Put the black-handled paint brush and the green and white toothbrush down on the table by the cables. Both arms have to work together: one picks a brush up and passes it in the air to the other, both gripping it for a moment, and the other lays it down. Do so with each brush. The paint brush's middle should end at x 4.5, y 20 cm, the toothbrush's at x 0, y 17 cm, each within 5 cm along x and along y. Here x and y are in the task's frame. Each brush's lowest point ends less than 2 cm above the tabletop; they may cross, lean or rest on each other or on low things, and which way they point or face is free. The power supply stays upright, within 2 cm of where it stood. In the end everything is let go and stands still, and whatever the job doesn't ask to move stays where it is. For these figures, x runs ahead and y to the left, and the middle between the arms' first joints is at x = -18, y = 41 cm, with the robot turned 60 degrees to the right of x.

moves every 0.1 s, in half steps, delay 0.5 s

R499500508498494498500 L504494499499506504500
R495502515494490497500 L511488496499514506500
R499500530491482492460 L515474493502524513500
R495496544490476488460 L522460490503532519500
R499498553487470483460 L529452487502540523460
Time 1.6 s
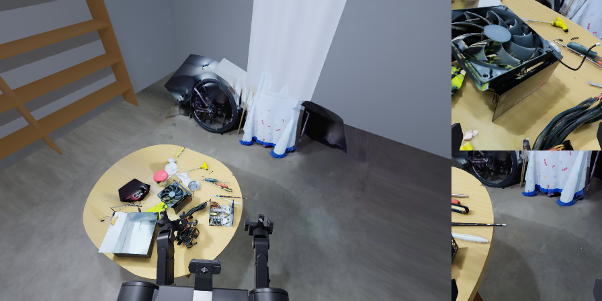C547 R548773383505535594600501495099e555786267 L436775388506537593595469506099e429788272

R490502557482464485463 L537446488504546525460e404478538
R498504560481466482479 L536440492505546527460e404472550
R497504562482466485494 L539444488505548527470
R496508560483466483500 L545452487506548525486
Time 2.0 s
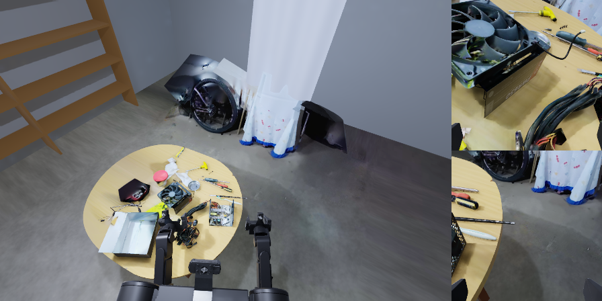C547 R547773387495539592600496507064e561784273 L440774386518542589597476492099e422787274

R498514557481466482500 L545460485504548525500
R497516554480466484500 L545464485502548525500
R497520552478468484500 L545466485503546527500
R494526548478468484500 L547472486502546527500
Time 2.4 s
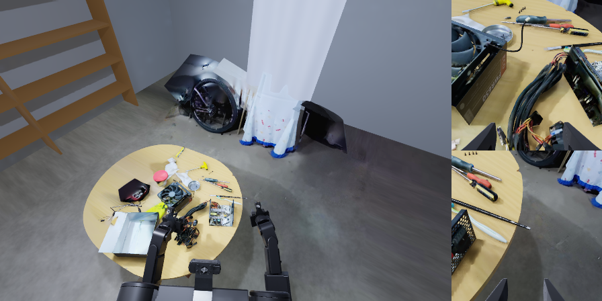C547 R543771398475551583593489535026e574777288 L448766383540548578591492459038e406782281

R493528543479468482500 L552478483500548524500
R494534537479468482500 L549486486500546526500
R492536537478468484500 L547492486500544526500e458426592
R491542531478470486500 L551492484498546524500e461414597
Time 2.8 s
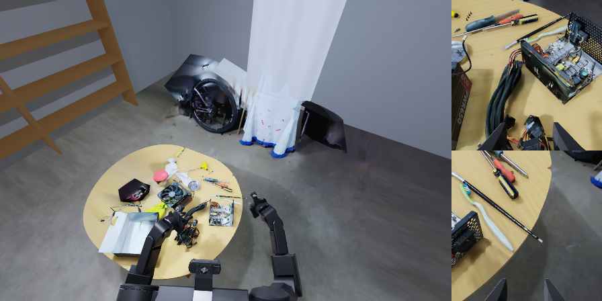C547 R540772407461563567578485560027e582766305 L458760378555557562571507430034e395775294

R485542530478470486500 L541496485499546530500
R476546522478470486500 L542494489498542526500
R474544520480472486500 L547494486497538520500e506426584
R484538511484480489500 L542494491498530514500e502428571
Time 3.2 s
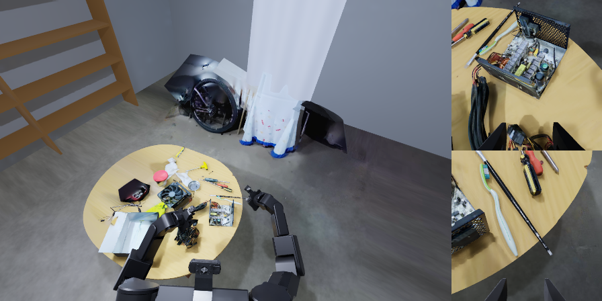C547 R537777414455576547557484581027e583754321 L471756373563566540540516410034e390766310

R493534507486488489500 L523496494499524516500
R496526501489492492500 L506504501498512510500
R494516501493496495500 L508502499497506504500e490454525
R498508502 L504500501e485458518
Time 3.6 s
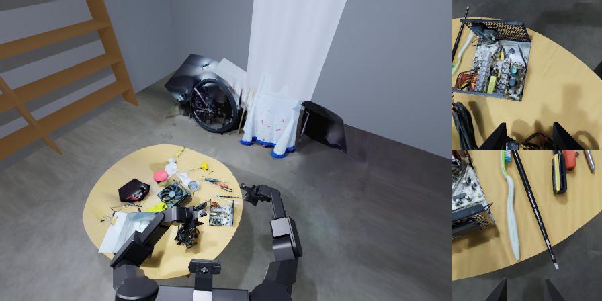C547 R532783418453584527535489593027e580742335 L480755368560578520507520402034e388753326

R500504500 L489498506503502507500
L491500503
L496500501
L496500501
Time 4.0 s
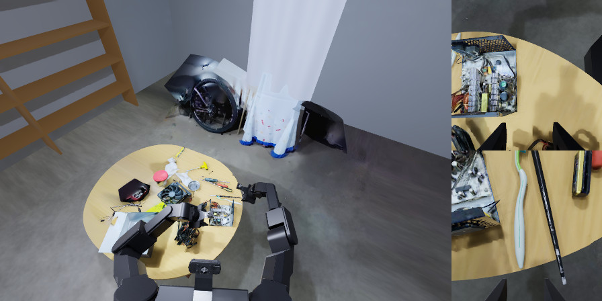C547 R531787419455587519528494596027e575735342 L485755366557581512494519402034e389744335

L496500501
L496500501
L496498501
hold
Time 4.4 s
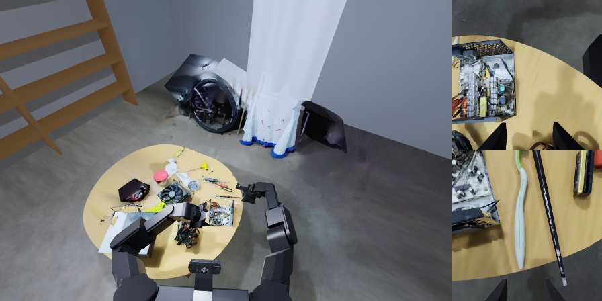C547 R531787419455588519528494596027e574735342 L484754367556582512492520402034e388741337

hold
hold
hold
R491510503500498498500
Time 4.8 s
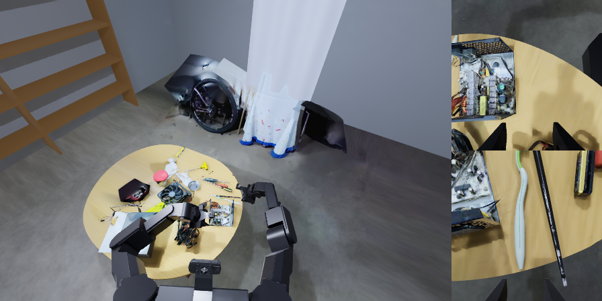C547 R531787419456588518528494596027e574734343 L484754367555582512492520402034e388740337

R483520503
R467538504501496494500
R461552505502494488500
R468548499499496494500
R484538499
R506528501
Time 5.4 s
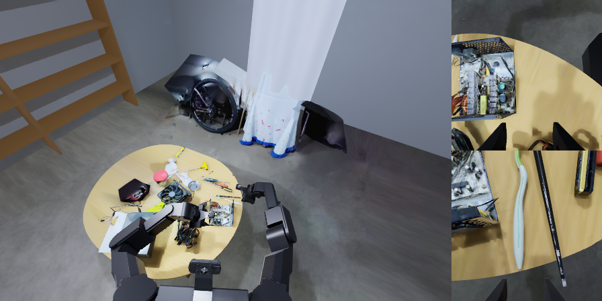C547 R529789420457588518526494596027e572734344 L483754367555582512492520402034e388740337

R513522498
R508514499
R506512499
R504512501
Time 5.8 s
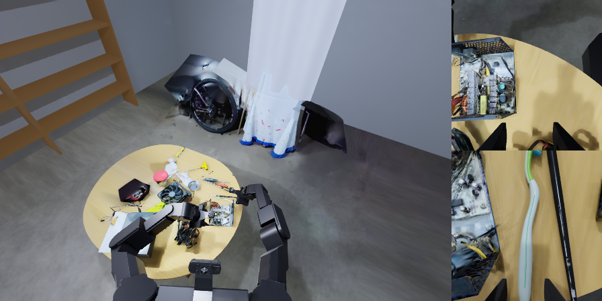C547 R522798421459590518522491597027e566734346 L483754367555582512492520402034e388740337

R502510500
R500506500
R500506500
R500506500
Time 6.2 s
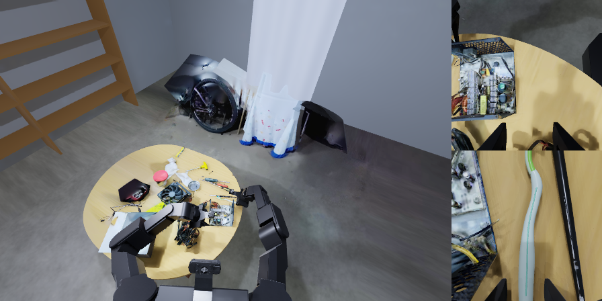C547 R524801420460590518523491597027e565733347 L483754367555582512492520402034e388740337

R500508500
R498506500
R500506498
R498504498
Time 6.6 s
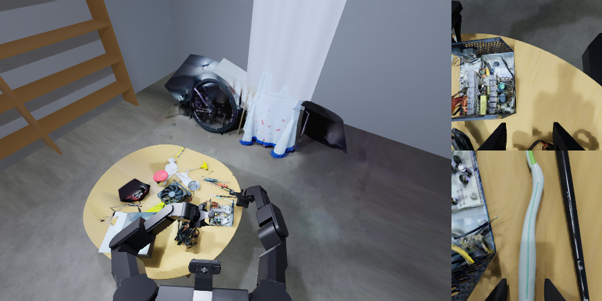C547 R524803420460590518524491597027e564733348 L483754367555582512492520402034e388740337

R498506498
R498504498
R498506498
R498504498
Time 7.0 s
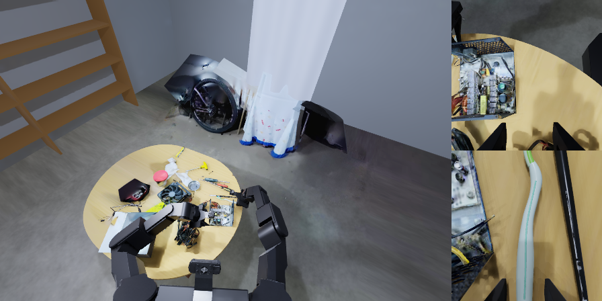C547 R524803421460590518524491597027e564732348 L483754367555582512492520402034e388740337

R498504498
hold
R498502500500500500492
R498502500500500500492
R498502498500500500489
R500502498500500500494
R500500498500500502484
R501502496500500502487
R500500498500500500492
R503504496500500500492
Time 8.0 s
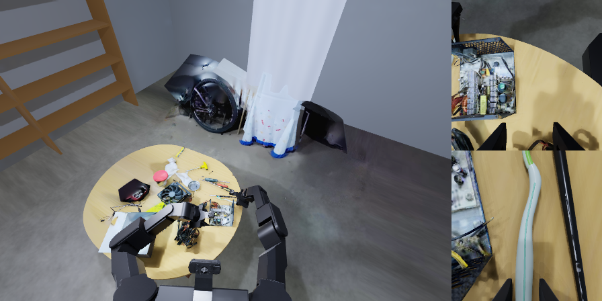C547 R524803421461590518524491597016e564732348 L483754367555582512492520402034e388740337

R503504496500500500492
R503492496
R500480498
R503450505504500503492
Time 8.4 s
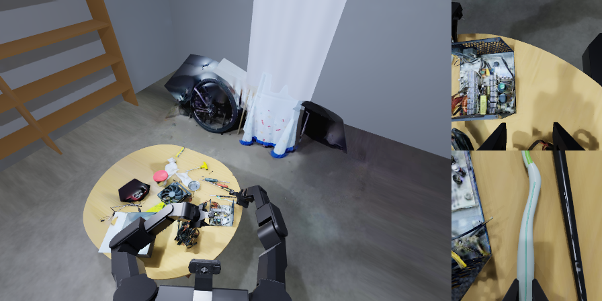C547 R524803421461590518524491597009e564733348 L483754367555582512492520402034e388740337

R506420513510500502492
R509384518528496501492
R508366514543492499492
R493370472555490497492
R477374435560488494492
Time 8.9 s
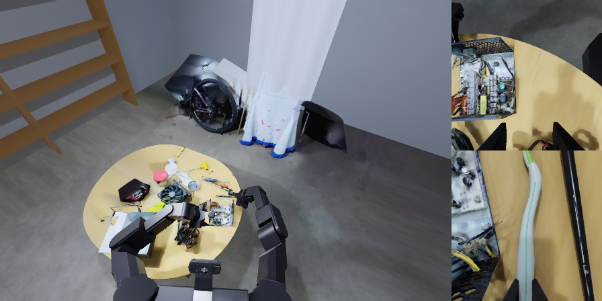C547 R523802419462591516524493597009e567735346 L483754367555582512492520402034e388740337

R452400392560484494492
R441410368562482494492
R442422354564484493492
R445434346562484492492
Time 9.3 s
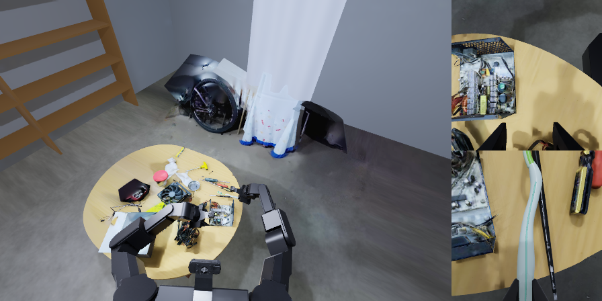C547 R526782420465587535522472593009e576742336 L483754367555582512492520402034e388740337

R448450351556484493492
R454462368547484496492
R466472403535488498492
R473482422525490498492
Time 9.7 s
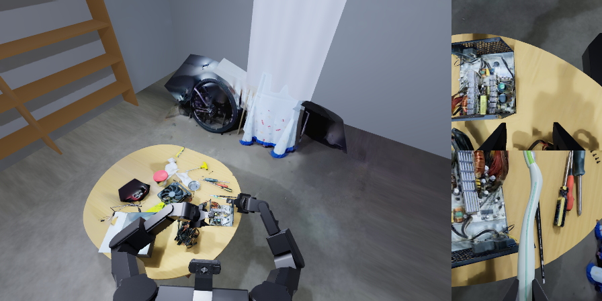C547 R519770399466572560514441579009e584756318 L483754367555582512492520402034e388740337

R484486453517494497492
R489490470509496497492
R495488491506498499492
R499492496
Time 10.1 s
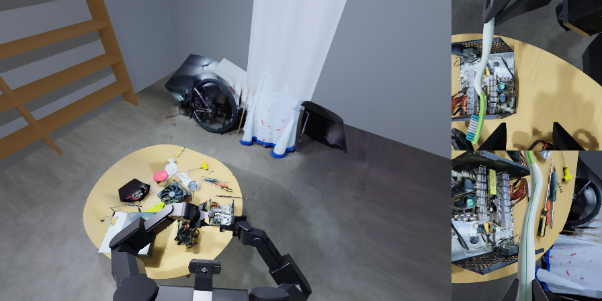C547 R511765375464552578506418557009e588766299 L483754367555582512492520402034e388740337

R500494498
R502494498
R500492500
R500494500
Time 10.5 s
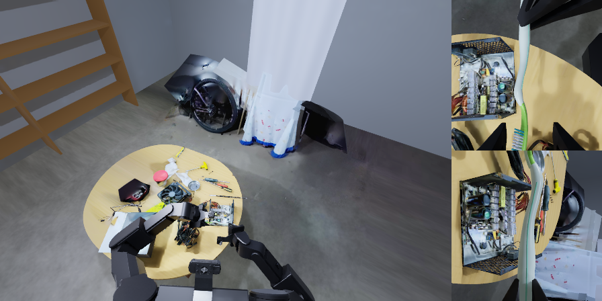C547 R509765368463546581504414551008e589767293 L483754367555582512492520402034e388740337

R500494500
R502494502
R502496502
hold
hold
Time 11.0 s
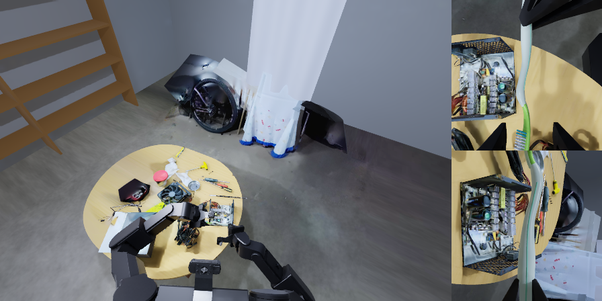C547 R509764368463546580504414551008e589767292 L483754367555582512492520402034e388740337

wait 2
L513514506
L526526515
L534540516498498500493e519496518
L543544507496500497493e525496519
L526536504
L524524504
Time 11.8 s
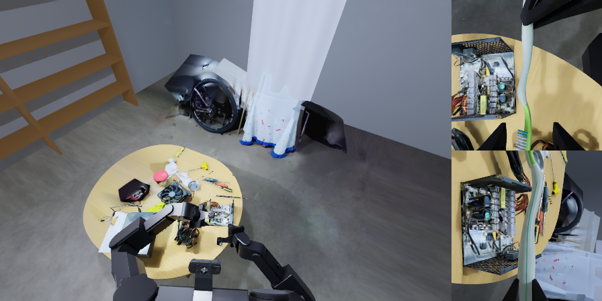C547 R509764368463546580503414551008e589767292 L484755367556582512492520402034e388740338

L520516499
L517516495e511498508
L513512496e507496507
L504508499
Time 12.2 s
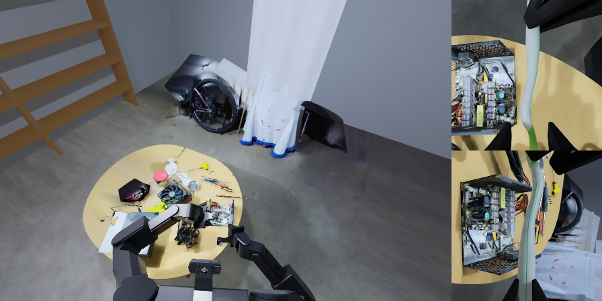C547 R509764368463546581503414551008e589767293 L488762370555582513494519402026e390739339

L503498505500500500474
L503500505500500500474
L506500503500500500488
L506500501500500500491
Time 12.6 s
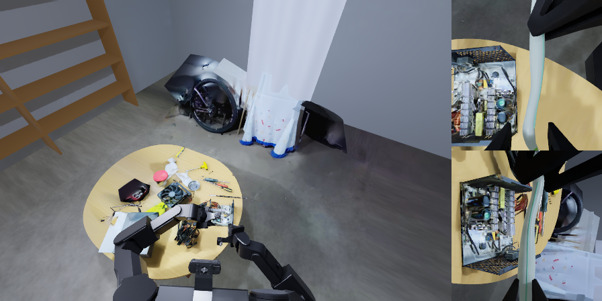C547 R509764368463546581503414551008e590767293 L491764369556582511493518402026e392740340

L504500501500500500491
L504500501500500500491
hold
hold
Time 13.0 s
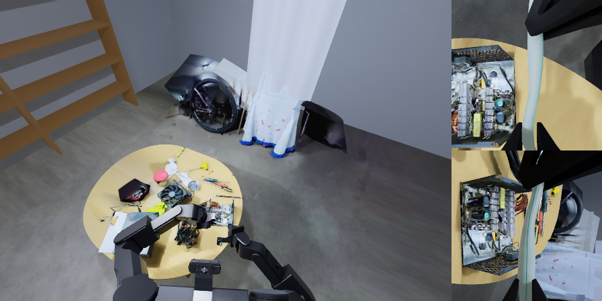C547 R509764368463546581503414551008e590767293 L491764370556582512493519402010e392739340

hold
hold
R498500500500500500519
R498500500500500500520
R498500500500500500516
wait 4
R515496493 L486500500
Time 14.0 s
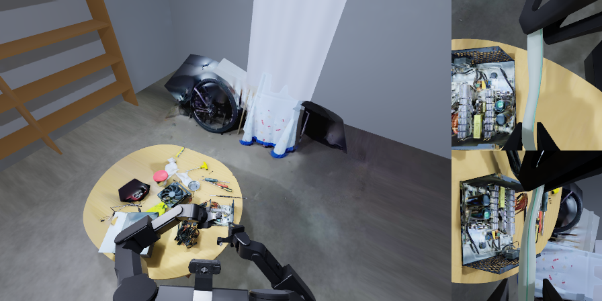C547 R509764368463546581503414551027e590767293 L491764370556582512493518402010e392740341

R531492485 L472500499
R562492494496500501500 L455506490498494500491
R582498508489500502500 L440516484496486501491
R585512561482502501500 L453524455494474497491
R571524606473502503500 L472542428489466496491
R571522642473506505500 L484548404485470495491
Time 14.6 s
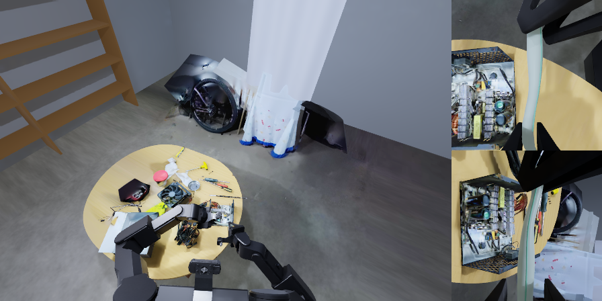C547 R511763367463545581503413550027e593765292 L491764370556582511492519402010e391740339

R571522642473506505500 L487538410489468494491
R564534633468504507500 L485540420491466494491e481546434
R559540630466504508500 L487548421489468494491e489544435
R554560621464504508500 L488558427486468498491
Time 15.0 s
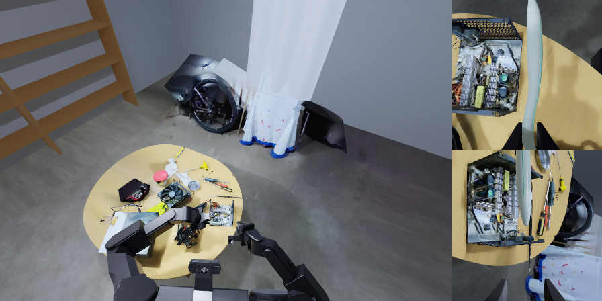C547 R523764374457554572502420560027e601756294 L482768367553582520512516402010e384743332

R554578613464502506500 L492566430485466495491
R546598589465504504493 L500568439485470495491
R540604572467506504493 L509562447485474493491
R527594545473504503500 L510548463489480494491
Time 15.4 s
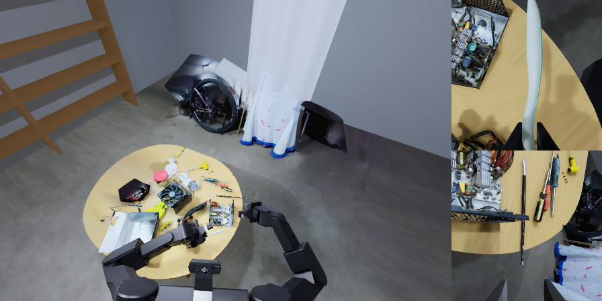C547 R534766400453564561504432573027e599747311 L479775355549582531540511409010e382754319

R523580530478504500500 L505546470488484498491e511524469
R517552517486504502500 L501534482492490499491e507512483
R512536512490504500500 L503528482494496499491
R506520503494502499500 L499522484494496501491
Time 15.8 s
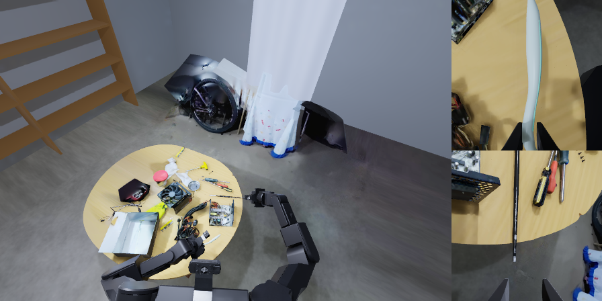C547 R540779419448571547505448585020e593738327 L477787348542583538562505421010e383762308

R504512501 L501518484494498501491
R498504500 L502514486
R498504500 L500514486
R496504499 L500514486
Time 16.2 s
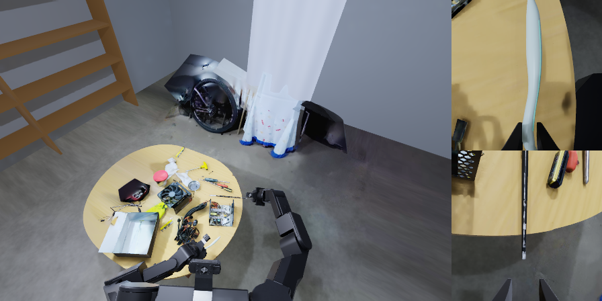C547 R543790424447575540506456590020e587733335 L478791346541583539568502426010e386766305

R496504499 L500510488
R498504500 L501504494
hold
hold
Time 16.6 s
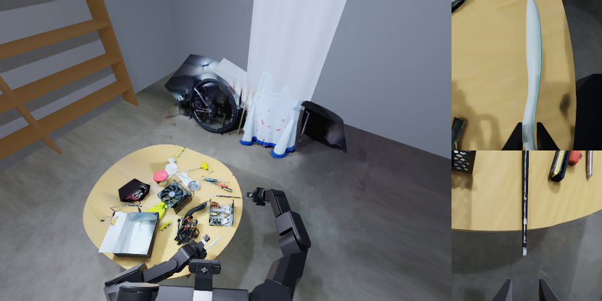C547 R544790424448576540506457590020e586732336 L478792345540583538568501427010e386767304

hold
hold
R488508508 L500512500
R479514515 L500524500
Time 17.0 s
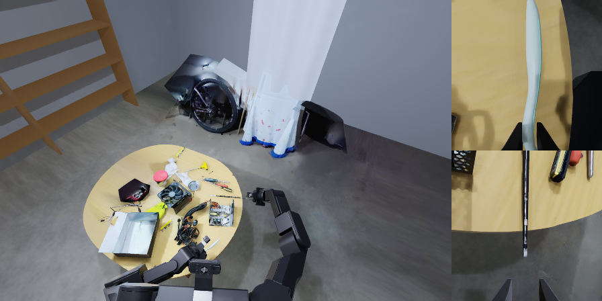C547 R543791424448576540507457590020e585733337 L478793344540584537568500427010e386767303

R461526528 L496536499
R453534537 L496538499
R467538529 L496532499
R485540514 L494524499
R508536503 L496516499
R518530499 L496514499
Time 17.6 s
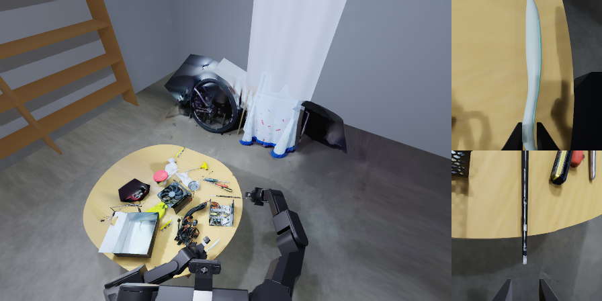C547 R539793427448575540507457590020e580732340 L479796344541583537568500427010e386767302

R514518500 L498512500
R506514501 L496510499
R498512502 L498506500
R498512500 L498506500
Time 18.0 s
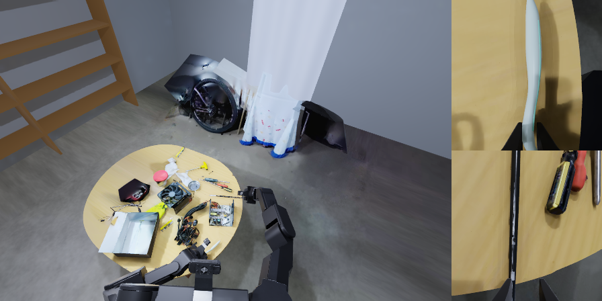C547 R532800431447575539506458590020e571731346 L478801344540584537569500427010e386768300

R504512499 L498504500
R506512499
R504512499 L498502500500500500521
R503510496 L498502500500500500521
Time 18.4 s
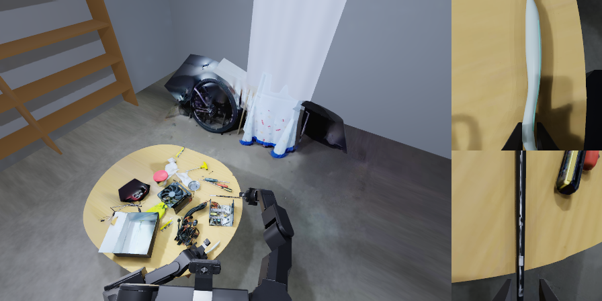C547 R534803431448576539507458590020e569731347 L478802344540584537569500427010e386768300

R502504498 L498502500500500500517
hold
hold
hold
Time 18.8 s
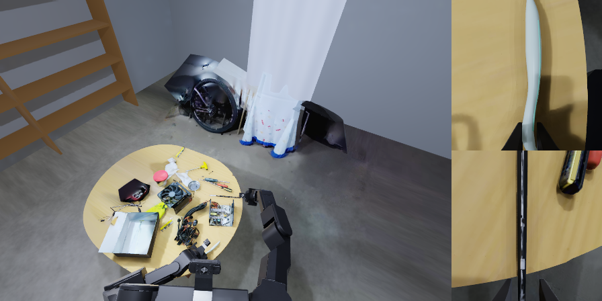C547 R534805431448576539508458590020e567731347 L478803344540584537569500427013e386768300

hold
hold
L498492500
R500502500 L500484500
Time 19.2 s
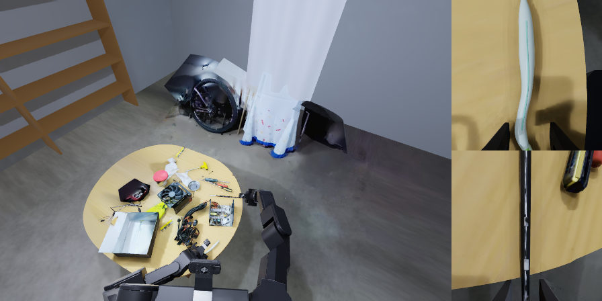C547 R534805431448576539507458591020e567731347 L478803344540584537569500427029e386768300

R500502500500500500491 L502462500
R500500500500500500491 L504442503
R500502500500500500485 L508414510505502495500
R500502500500500500490 L509400518507502495500
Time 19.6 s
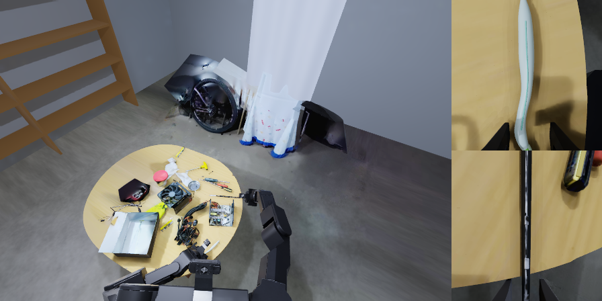C547 R534805431448576539507458591020e567731347 L478803343540584537569500427029e386768300

L508386536513510494505
L512388535513518494505
R500490502 L505398543517526497500
R500480502 L504406545517534497500
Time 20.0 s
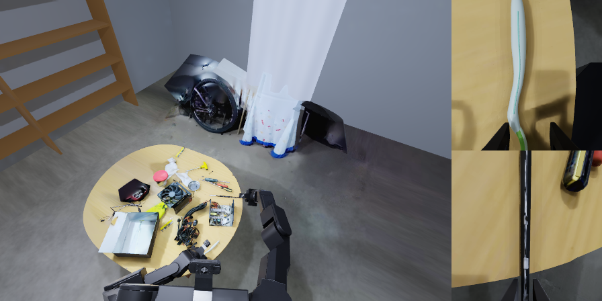C547 R534805431448576539507458590004e567731347 L477799340537587533568498427029e386767302

R499450506 L489414555518534503500e462408581
R499428508505498505497 L486416556520534503500e462400579
R508396503519498505497 L486420556519534505500
R511382494526500502497 L489432551513532504500
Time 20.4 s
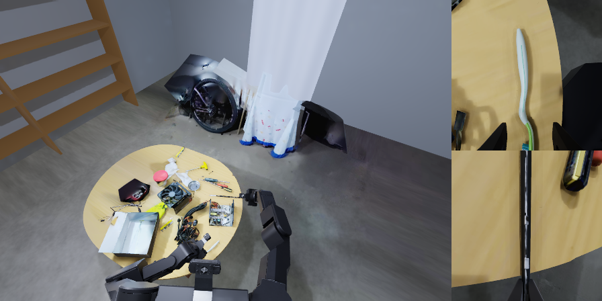C547 R534805431448576539507458590004e568731347 L480781343544585530558499418033e385761311

R484386451532494505497 L495438562515530505500
R459410410532494503497 L496440570515530505500e492414556
R443420385532490503497 L504452570514526502500e503422553
R442410378534490504497 L505470568513522506500
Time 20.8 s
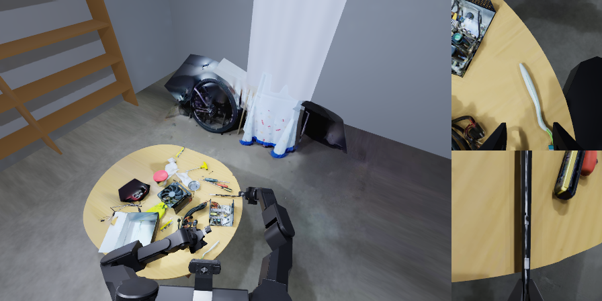C547 R535795431451577540507457590004e574732343 L479766350551583523532506405033e380747324

R452404380538492502497 L510486548505518505500
R456414379538494502497 L515488543506514503500
R455442371532494501497 L517484529506512499500
R452458364530492501497 L512486522504506499500
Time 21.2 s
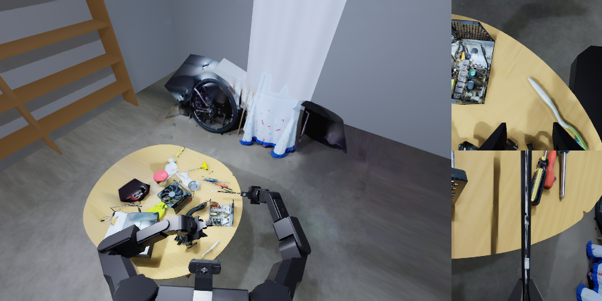C547 R533781419452570553507443582004e589741327 L481756359555582516506516401033e380735333

R461472374528492501497 L508488514
R467478385526494500497 L509486508
R477482409518496499497 L507484505e502480511
R478484425514496500497 L507484505e502478511
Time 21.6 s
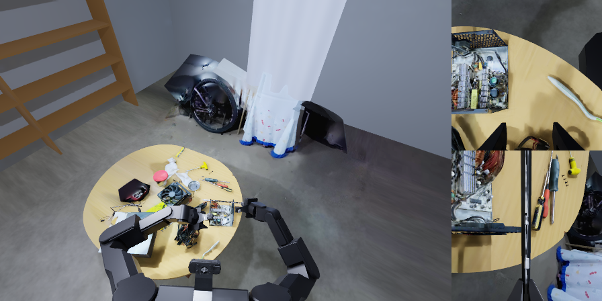C547 R525768396452557567506426567004e596753308 L482756366555583512494518402033e381729338

R491484456512498500497 L501484506
R494490466506496499497 L501490504
R501494482 L502494500
R498492487 L500496500
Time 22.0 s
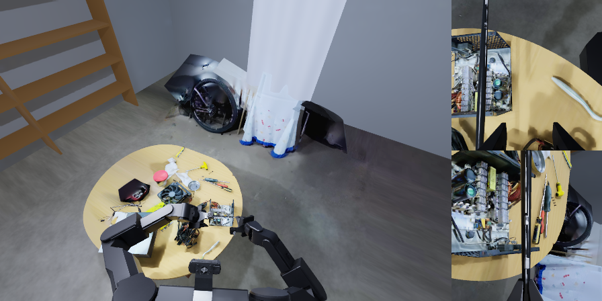C547 R518767375450546573504417555004e599759293 L483757366555583511493518402033e382728340

R500496490
R499496492
R501496492
R501496492
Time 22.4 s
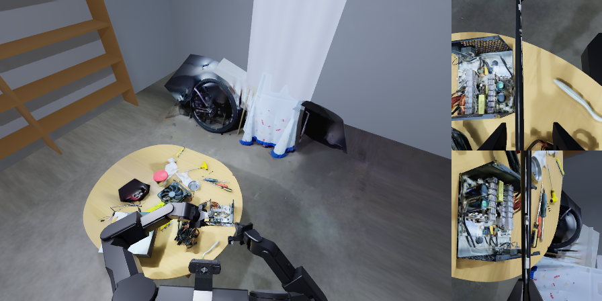C547 R517765370451542576503414550004e600760287 L483755367555583512493519402033e383727340

R501498492
R499498496
hold
hold
